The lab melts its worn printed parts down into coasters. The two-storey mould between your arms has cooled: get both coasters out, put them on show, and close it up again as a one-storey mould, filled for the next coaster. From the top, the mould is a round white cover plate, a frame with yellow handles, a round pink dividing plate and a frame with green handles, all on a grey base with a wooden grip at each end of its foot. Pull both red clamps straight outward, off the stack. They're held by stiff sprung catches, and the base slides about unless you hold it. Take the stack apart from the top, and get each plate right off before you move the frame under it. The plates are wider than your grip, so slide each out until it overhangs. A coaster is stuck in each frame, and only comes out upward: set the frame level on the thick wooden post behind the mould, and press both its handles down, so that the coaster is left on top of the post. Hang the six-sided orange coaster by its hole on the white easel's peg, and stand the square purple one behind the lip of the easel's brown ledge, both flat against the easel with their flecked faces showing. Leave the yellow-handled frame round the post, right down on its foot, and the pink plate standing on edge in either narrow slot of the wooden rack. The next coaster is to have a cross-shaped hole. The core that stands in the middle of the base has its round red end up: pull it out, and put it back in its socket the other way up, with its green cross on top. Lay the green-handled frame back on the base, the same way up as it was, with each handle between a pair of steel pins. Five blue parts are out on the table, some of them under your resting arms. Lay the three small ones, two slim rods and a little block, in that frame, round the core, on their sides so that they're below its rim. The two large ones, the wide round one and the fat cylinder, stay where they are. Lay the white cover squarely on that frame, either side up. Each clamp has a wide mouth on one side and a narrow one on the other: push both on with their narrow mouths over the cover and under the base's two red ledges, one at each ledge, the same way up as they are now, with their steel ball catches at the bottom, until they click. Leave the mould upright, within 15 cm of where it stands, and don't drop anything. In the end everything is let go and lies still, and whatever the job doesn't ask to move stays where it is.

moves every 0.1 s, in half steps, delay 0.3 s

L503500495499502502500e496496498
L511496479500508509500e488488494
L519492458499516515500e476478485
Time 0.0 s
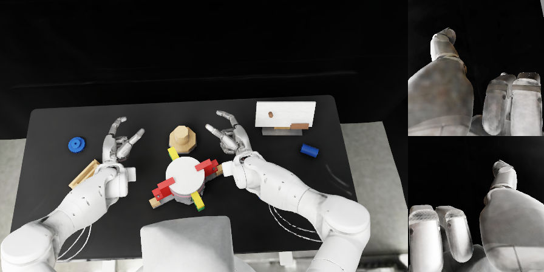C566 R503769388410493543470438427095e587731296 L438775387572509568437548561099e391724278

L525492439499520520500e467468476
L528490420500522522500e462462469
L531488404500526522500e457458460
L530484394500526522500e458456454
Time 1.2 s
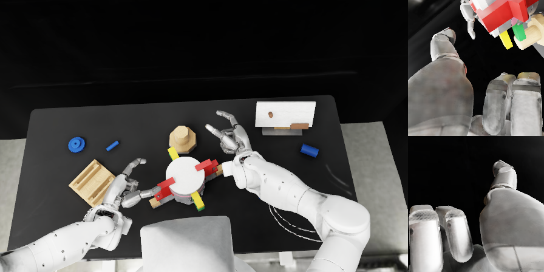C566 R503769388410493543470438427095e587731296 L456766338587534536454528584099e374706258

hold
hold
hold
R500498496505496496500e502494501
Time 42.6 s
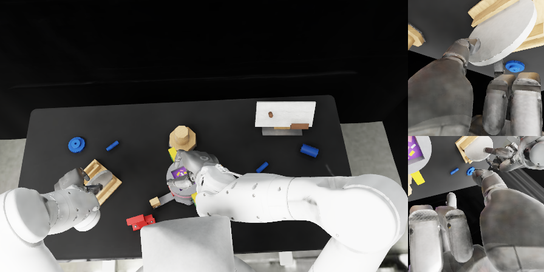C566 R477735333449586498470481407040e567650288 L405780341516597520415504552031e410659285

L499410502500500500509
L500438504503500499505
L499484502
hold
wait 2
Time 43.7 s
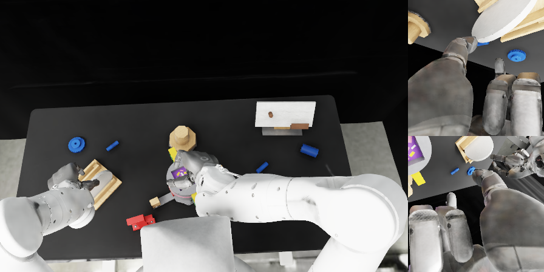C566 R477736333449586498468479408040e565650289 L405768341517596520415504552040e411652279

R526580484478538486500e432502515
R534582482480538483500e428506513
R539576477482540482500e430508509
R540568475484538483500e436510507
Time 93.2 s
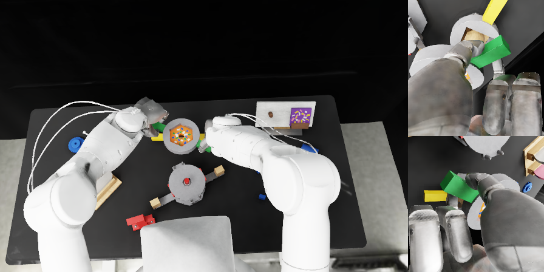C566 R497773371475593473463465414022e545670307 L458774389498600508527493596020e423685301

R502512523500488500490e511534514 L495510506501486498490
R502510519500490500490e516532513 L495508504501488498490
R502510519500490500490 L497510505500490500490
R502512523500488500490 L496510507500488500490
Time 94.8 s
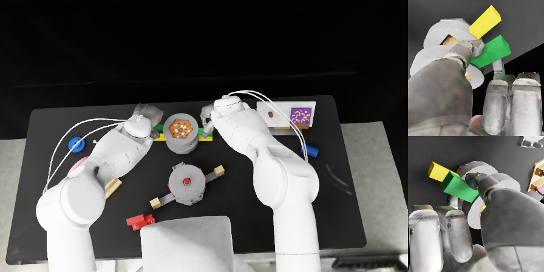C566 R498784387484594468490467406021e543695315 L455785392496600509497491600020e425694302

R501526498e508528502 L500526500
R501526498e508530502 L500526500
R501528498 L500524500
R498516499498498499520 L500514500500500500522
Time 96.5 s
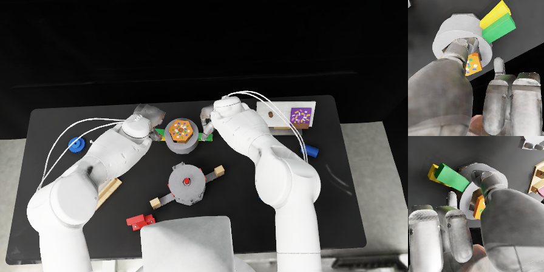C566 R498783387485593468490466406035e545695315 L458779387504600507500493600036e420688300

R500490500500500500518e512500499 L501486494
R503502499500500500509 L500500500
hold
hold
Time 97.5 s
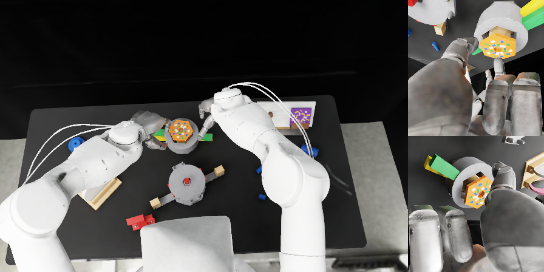C566 R498773387485594468490466406090e548690314 L465769375521598501507497600036e411679295

L559532380493488505500e544462502
L532530388494486508500e538468499
L510518427496490507500e525480499
L503506472e510490498
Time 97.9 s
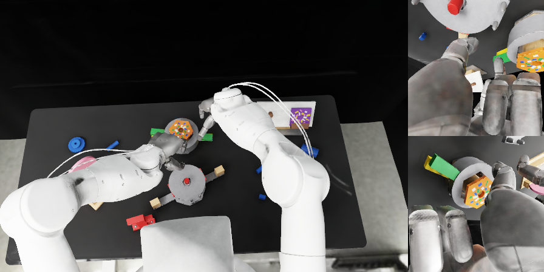C566 R498773387485594468490466406090e548690314 L480774356521598500502499600036e416675296

hold
hold
hold
hold
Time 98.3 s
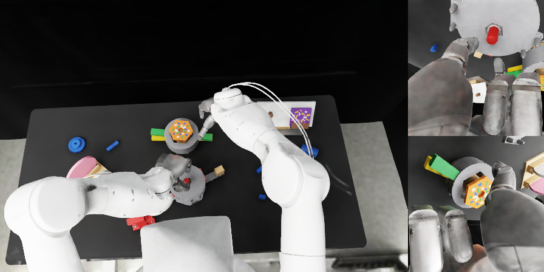C566 R498773387485594468490466406090e548690314 L482778344517599498496502600036e421671296

R495506502502500501500e502502501
R485518503510502503500e506508501
R470528505520502506500e513516502
R456530507525504508500e514522503
R445524506529506513500e516526504
R443510502529508517500e519526503
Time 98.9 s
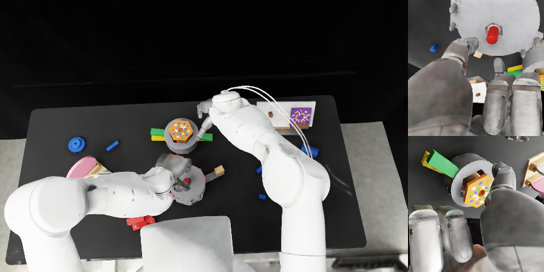C566 R495776388483595474490472405090e549691314 L482778344517599499496502600036e421671296

R445498501526510520500e517524502
R457492501520508517500e513520500
R476492499511506510500e507512499
R491496500e502504501
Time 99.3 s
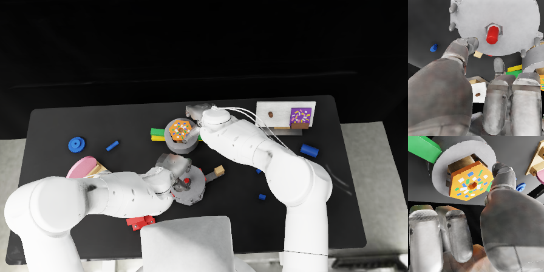C566 R482779389470595498487494401090e552696315 L482778344517599499496502600036e421671296

hold
hold
hold
hold
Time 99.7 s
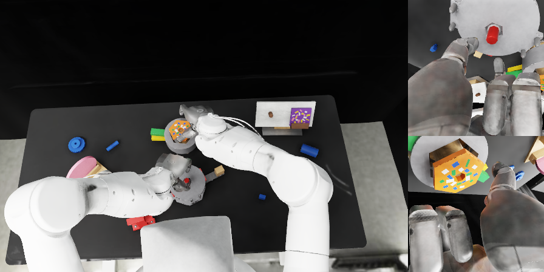C566 R479778389466594504484498401090e554698315 L482778344517599499496502600036e421671296

R500514500 L498512499
R500526500 L498524499
R499528497 L501530498
R500528500 L501530498e530506511
R500528500 L501530498e533504510
R498520499 L500520500500500500500
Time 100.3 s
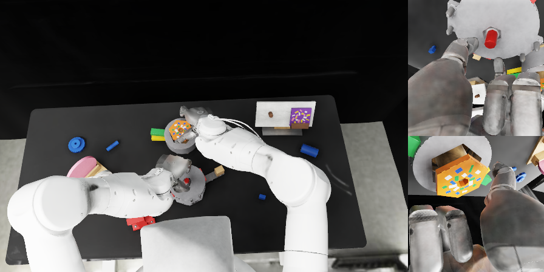C566 R479782389466594504484498401090e553700315 L482782344517599499496502600036e423673297

R498510499500500500463 L499510497498500499463
R500502500502500501463 L501502498501500498463
R500500500500500500485 L500500500500500500489
R500500500500500500486 L500500500500500500489
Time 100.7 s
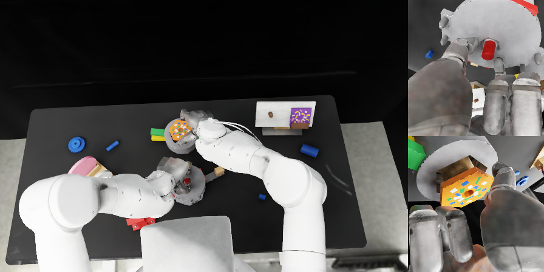C566 R479786389466594504484498401082e552703315 L482786344517598499496502600025e426674299

R500500500500500500486 L500500500500500500489
R500466500 L500470500
R500430500 L500440500
R517432493509500500490 L500428504e501438471
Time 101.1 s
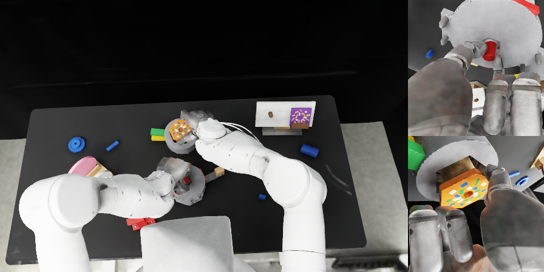C566 R479786389466594504484498401073e553701315 L482786344518598499496502600014e426672298

R532454478516498499490e539440489 L499428502e505438469
R538452474519498498490e539436484 L478418500493496487490
R539438477519498498490 L453406500484490474490
R522462489512500499490 L466444505491492482490
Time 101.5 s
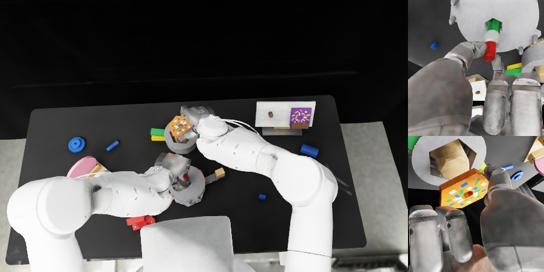C566 R481775387466594507485502401073e557695314 L482774344518598499495502600014e424665294

R507490499 L490484502
hold
hold
hold
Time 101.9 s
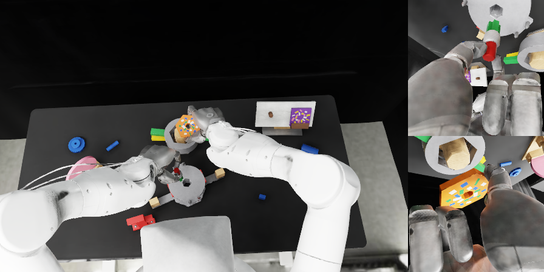C566 R487767383467593517485513402073e563685311 L476761343529595493492510599014e413658286

hold
R495498502499498502490e502504501
R484494505504496506490e504514502
R469486511509492513490e509528505
R460480518514490521490e513544505
R460474525519490525490e516556504
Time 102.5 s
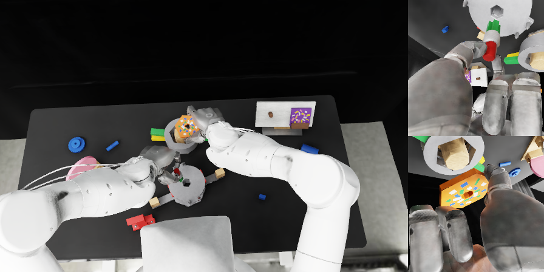C566 R485766384465592518487514402073e564688311 L476761343529595493492510599014e413658286

R468470531520490526490e520566501
R485466537524492528490e524574497
R509470545528496528490e527580491
R536476552532500525490e529584483
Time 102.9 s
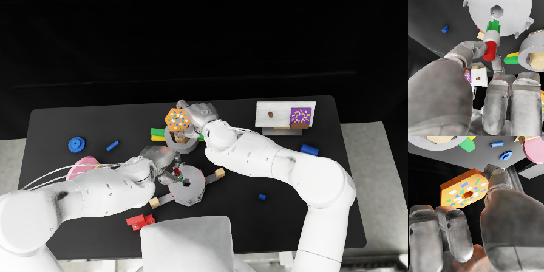C566 R477761388450583525491524403073e567696312 L476761343529595493492510599014e413658286

R567486554533506519490e532586476
R596502554534510513490e534584468
R620522546534512504490e533580461
R643540537531516496490e536576456
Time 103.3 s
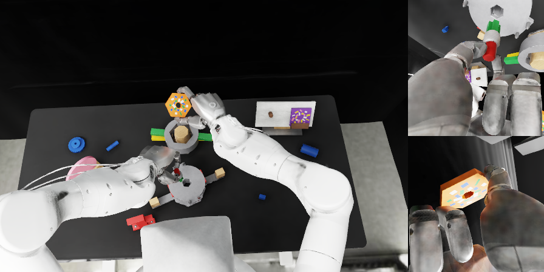C566 R481754398435564541487544411073e572713309 L476761343529595493492510599014e413658286

R655556526526516489490e536568451
R661568510523516482490e535558448
R660576494520516479490e534550448
R650578483515514474490e531542448
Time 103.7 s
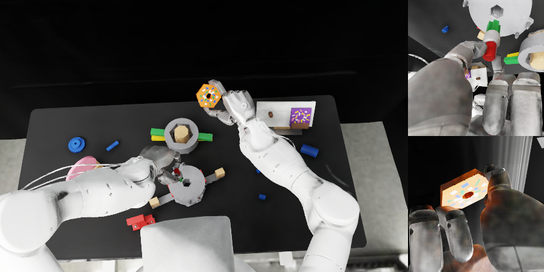C566 R512760408441550563479567428073e580731300 L476761343529595493492510599014e413658286

R636576475509510473490e528532454
R621566470506508476490e524524458
R599556470503506477490e521518464
R571542476502504483490e515512474
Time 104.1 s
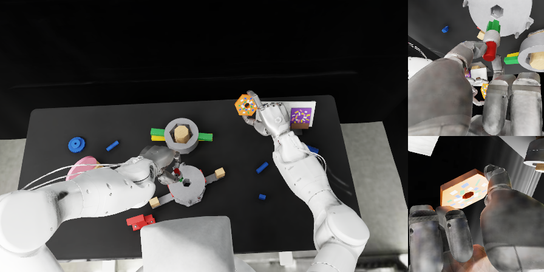C566 R540774406455550574485577438073e586740290 L476761343529595493492510599014e413658286

R539524484500502491490e507506486
R514510494e503502495
R504502500
hold
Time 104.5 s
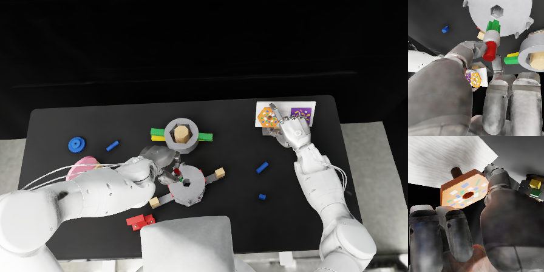C566 R559784401465554577493580441073e590743284 L476761343529595493492510599014e413658286

hold
hold
hold
R500502504
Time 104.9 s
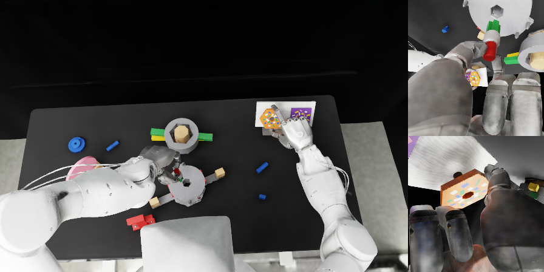C566 R560785401466554577494580441073e590744284 L476761343529595493492510599014e413658286

R500506509
R500504509
R499502506
R499502506
R499504506e484514501
R499504506e484514501
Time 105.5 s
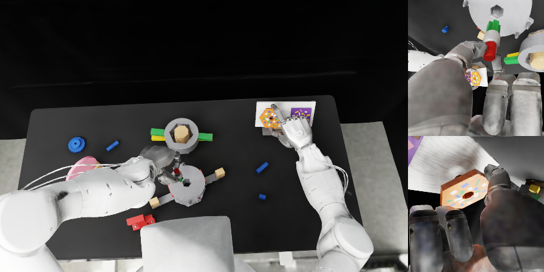C566 R560786402466554577494580441073e588744285 L476761343529595493492510599014e413658286

R497508505
R499504506
R500504504
R500504504
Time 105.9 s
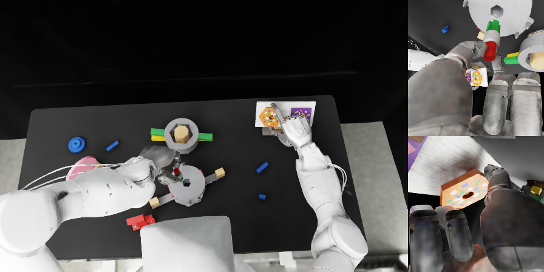C566 R560786403466554577494580441073e585746286 L476761343529595493492510599014e413658286

R499504506
R499504506
R499504506
R499504506
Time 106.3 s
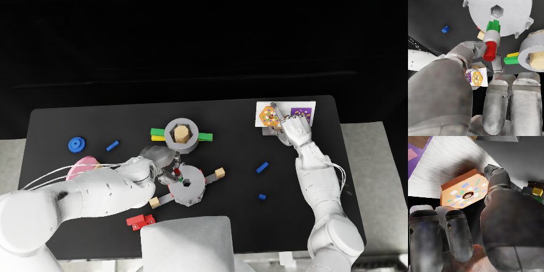C566 R560787405466554577494580441073e583746287 L476761343529595493492510599014e413658286

R499504506
hold
hold
hold
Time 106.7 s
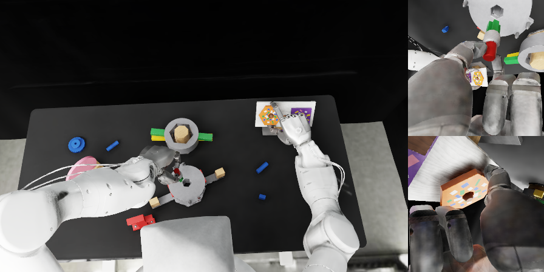C566 R560788406466554577494580441073e581746289 L476761343529595493492510599014e413658286

hold
R500500500500502500523
R500500500500502500523
R501500498500500500514
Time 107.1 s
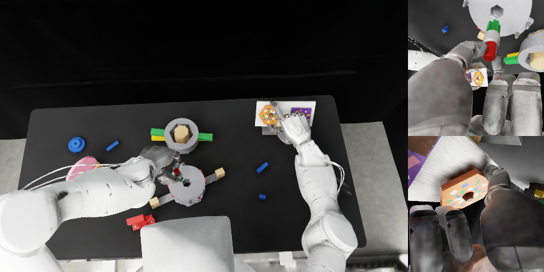C566 R560788406466554577494580441073e580746290 L476761343529595493492510599014e413658286

hold
hold
hold
hold
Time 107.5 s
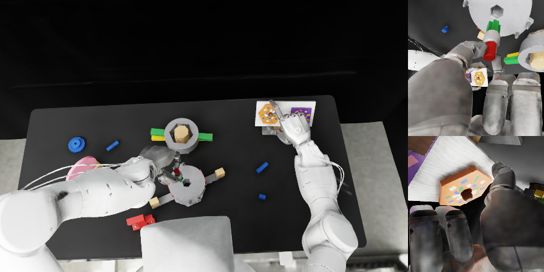C566 R560788406466554577494580441090e580746290 L476761343529595493492510599014e413658286

R499480470
R500460444
R510452449499502497460
R505440464501500498460
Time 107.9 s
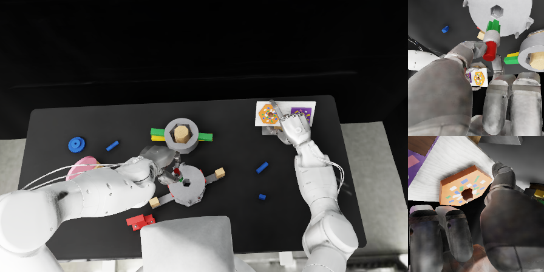C566 R559787405466554577494581441090e582746288 L476761343529595493492510599014e413658286

R503462481500500500473
R503494495500500500492
hold
hold
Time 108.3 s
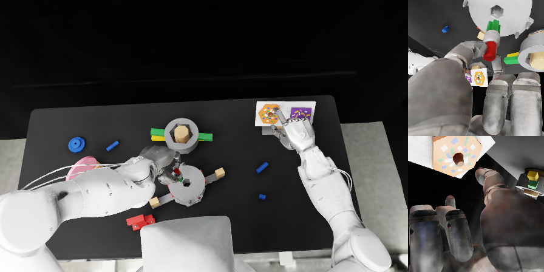C566 R560776396467554577494581441047e597742277 L476761343529595493492510599014e413658286

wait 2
L505504498495498497490e496506503
L516514490480494486490e482526509
L528526481465488468490e463554515
L535528475449482454490e449578517
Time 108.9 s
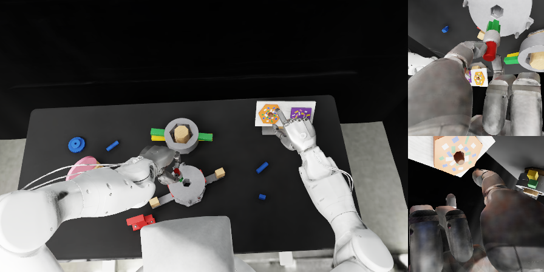C566 R560776396467554577494581441041e598741276 L476761343529595493492510599014e412660286

L537518476441478440490e439596509
L526500489436472427490e434608498
L504482506438468419490e432612483
L474468529444464415490e437608470
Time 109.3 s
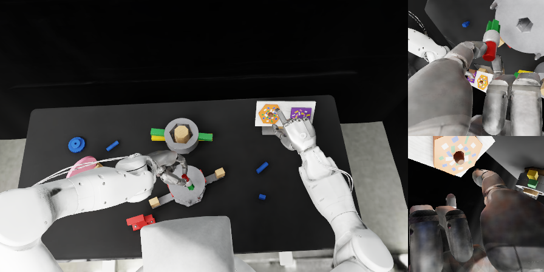C566 R560776396466554577494581441041e598741276 L483765339556578471490542590014e405672288

L437466549453458416490e440600458
L405468555465456424490e449584451
L392476548476460438490e459564452
L402484538485466454490e471544460
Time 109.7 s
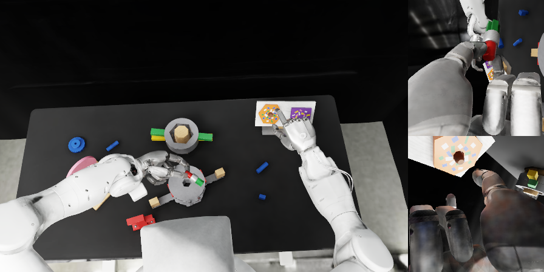C566 R560776396466554577494581441041e598741276 L482759343594514469510577563014e391694284

L437494522491480473490e483526476
L474498507497494489490e496510491
L496500500
hold
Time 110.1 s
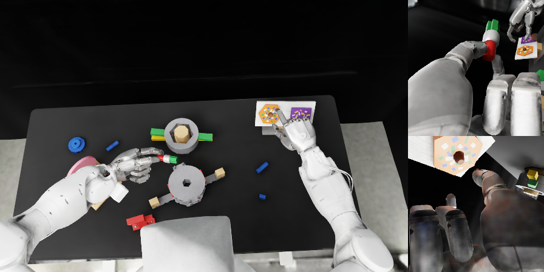C566 R560776396466554577494581441041e598741276 L462754353595471496527579555014e383706276

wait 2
R473492495500494504500e499498502
R400474480500476513500e495498511
R315448453502456523500e487496520
R261426414502440532500e484494528
